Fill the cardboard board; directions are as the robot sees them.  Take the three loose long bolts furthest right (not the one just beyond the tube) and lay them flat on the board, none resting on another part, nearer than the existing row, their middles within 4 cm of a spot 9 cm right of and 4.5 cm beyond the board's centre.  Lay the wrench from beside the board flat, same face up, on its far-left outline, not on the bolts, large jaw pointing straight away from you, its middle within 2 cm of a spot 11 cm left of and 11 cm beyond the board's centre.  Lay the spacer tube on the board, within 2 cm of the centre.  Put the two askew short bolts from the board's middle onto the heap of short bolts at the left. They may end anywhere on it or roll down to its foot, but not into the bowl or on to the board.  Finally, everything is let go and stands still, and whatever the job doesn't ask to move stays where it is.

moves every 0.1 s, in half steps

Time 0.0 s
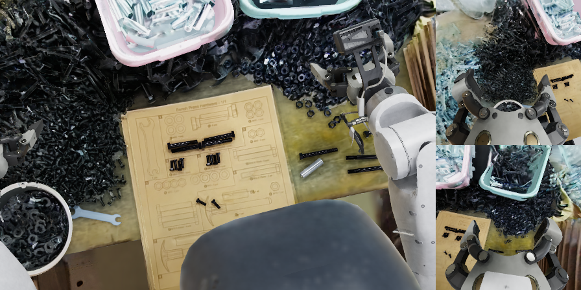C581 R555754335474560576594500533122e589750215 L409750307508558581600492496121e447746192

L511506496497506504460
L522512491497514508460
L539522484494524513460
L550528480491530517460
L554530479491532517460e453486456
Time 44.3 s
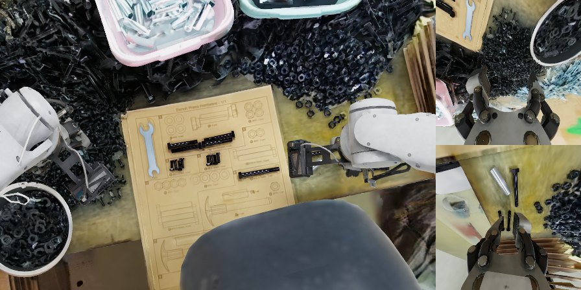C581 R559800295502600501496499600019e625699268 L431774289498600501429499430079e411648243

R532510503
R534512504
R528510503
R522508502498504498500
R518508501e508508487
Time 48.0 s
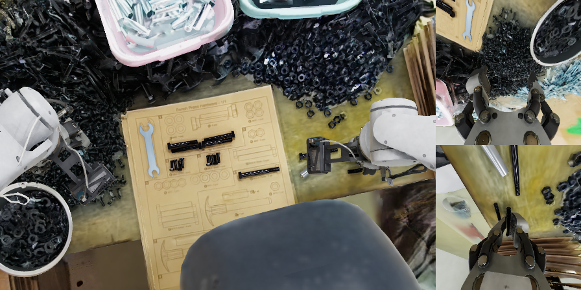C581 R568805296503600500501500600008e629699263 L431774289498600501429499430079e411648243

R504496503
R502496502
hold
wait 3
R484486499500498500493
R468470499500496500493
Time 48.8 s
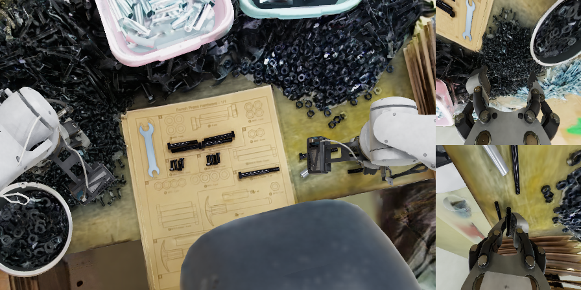C581 R567803295503600500500500600008e628699264 L431774289498600501429499430079e411648243

R441474500502494502493
R425486500502494502493
R417492496500492502493
R441494498500494502493
R445498501500494502493
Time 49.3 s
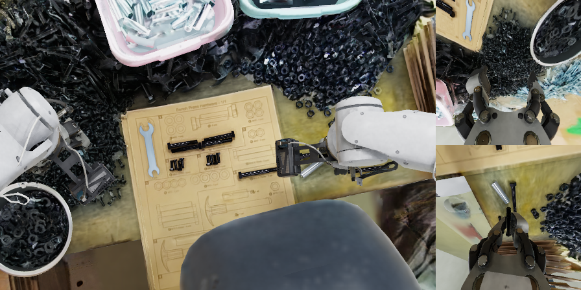C581 R552800295502600500496500600008e621702271 L431774289498600501429499430079e411648243

R437500500500494500493
R419500497502492500493
R442500496
R442502496500494502493
R436504497
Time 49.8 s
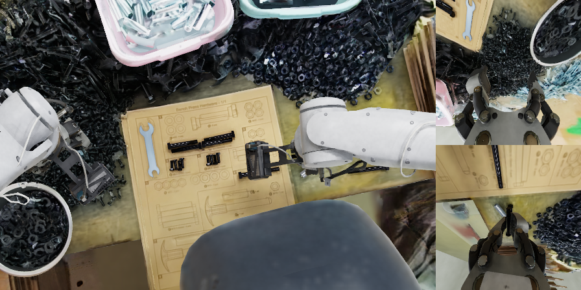C581 R537800295502600501492499600008e610706277 L431774289498600501429499430079e411648243

R420502495500494500493
R444502495500494500493
R442504494500494502493
R436508495498494500493
R426508494500494500493
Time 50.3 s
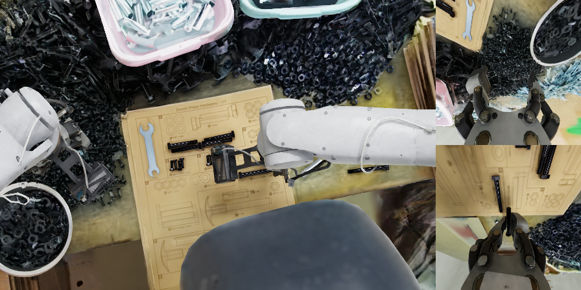C581 R522800294502600501487499599008e597709281 L431774289498600501429499430079e411648243

R444506495
R458514495500496500493
R468522497e460502508
R470524495e464500508
R478520498500496500493
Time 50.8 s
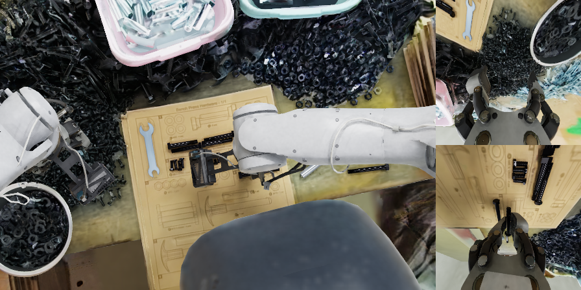C581 R513804294502600501485499599008e588711283 L431774289498600501429499430079e411648243

R484512499
R492512499
R496516497
R498518498
R498518498
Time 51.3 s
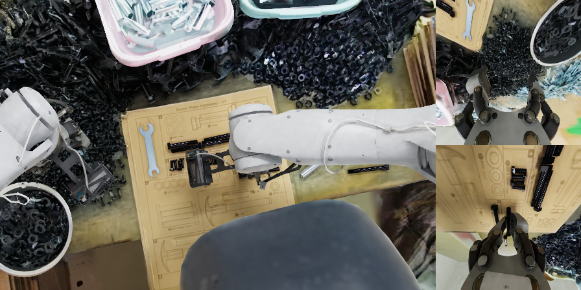C581 R511807294502600501484499599008e585712283 L431774289498600501429499430079e411648243

R498518498
R499516496
R499510496500500500514
R498506498500500500512e493494503
R498504498500500500510e493494505
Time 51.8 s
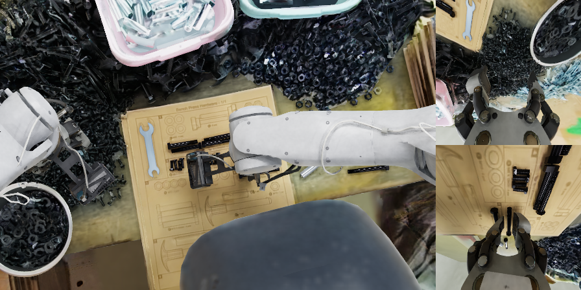C581 R512809294502600501485499599018e585712283 L431774289498600501429499430079e411648243

hold
hold
hold
hold
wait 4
R500478500
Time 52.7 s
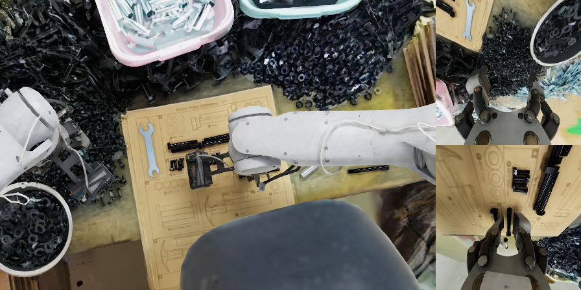C581 R511810293502600501484499599019e584712283 L431774289498600501429499430079e411648243

R502456500
R530454503
R559464502
R569472499
R571482500500504498509
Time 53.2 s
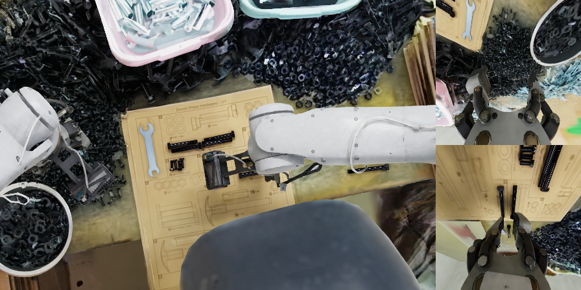C581 R521800292502600501484500599021e595706283 L431774289498600501429499430079e411648243

R575492500500504500509
R577498499500502500506
R578498497
R578498497500502498500
R575498498
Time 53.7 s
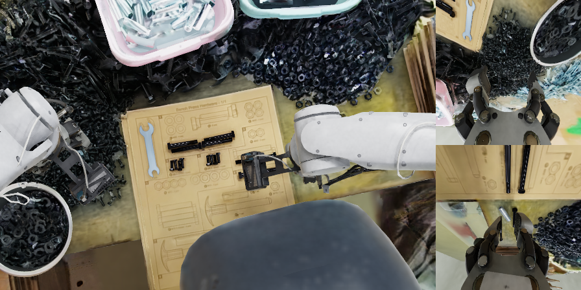C581 R539800291502600501486500599027e611702278 L431774289498600501429499430079e411648243

R576498496500504500500
R578500497
R578500497
R576500496
R574500496500504498500
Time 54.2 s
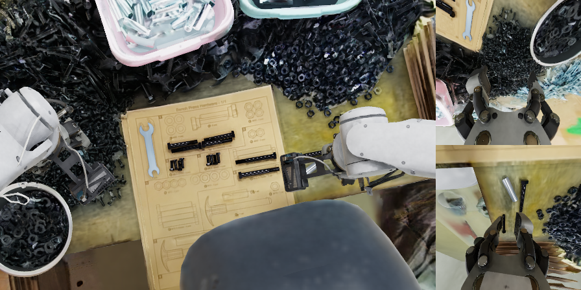C581 R555800291502600501487500599027e623698270 L431774289498600501429499430079e411648243

R570500495
R547498498e534494465
R537504498e525498470
R533510495
R533510495
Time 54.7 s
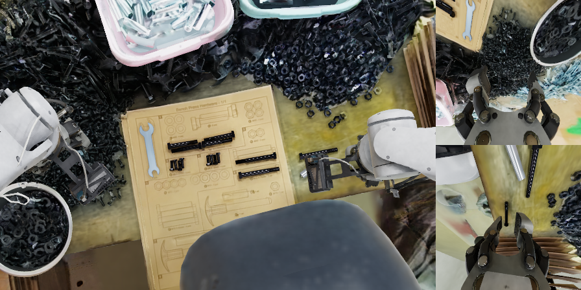C581 R566801290502600501488499599027e631696263 L431774289498600501429499430079e411648243

R529508497
R525508498
R521508497500502500500
R519506497
R519506497
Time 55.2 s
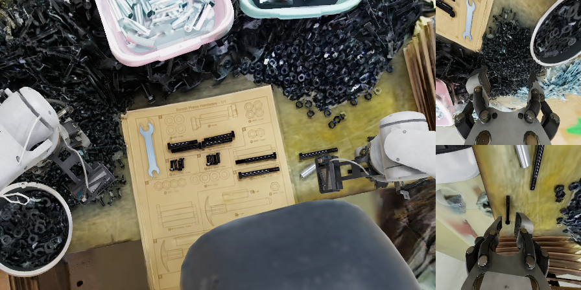C581 R571803290502600501489499599027e633696260 L431774289498600501429499430079e411648243

R518506499
R516504499
R512502500
R506502499
R504500499
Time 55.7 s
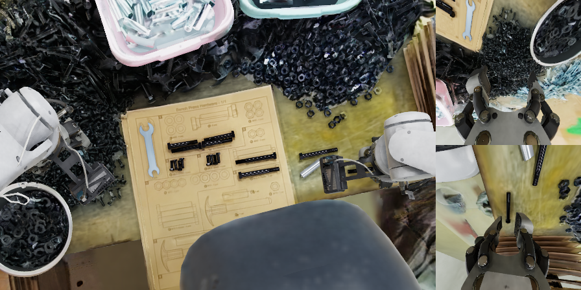C581 R573803289502600501489499599027e634695259 L431774289498600501429499430079e411648243

R504500499
R504500499
hold
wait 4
R502512498
R502526498500502500500
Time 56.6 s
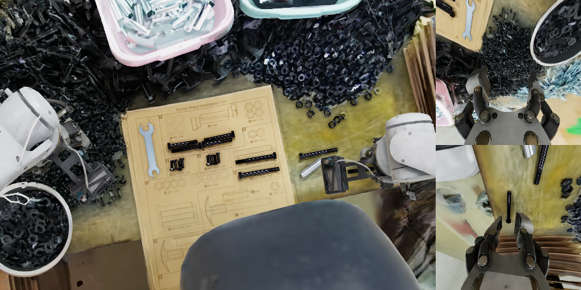C581 R574805289502600501489499599027e634696259 L431774289498600501429499430079e411648243

R500532498
R498532500
R498524502
R498518502
R498510502500500500473
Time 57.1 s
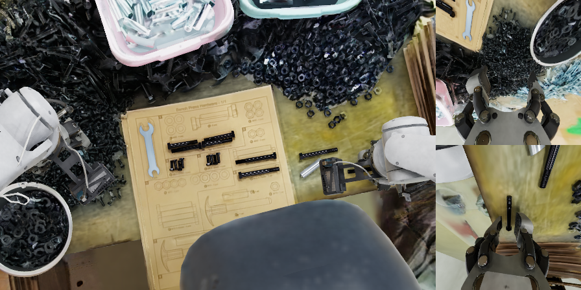C581 R574811289502600501490500599022e632698260 L431774289498600501429499430079e411648243

R498504500500500500473
R498502502500500500485
R498500502500500500493
R498500502500500500493
R498500502500500500493
R498492502
R498484502
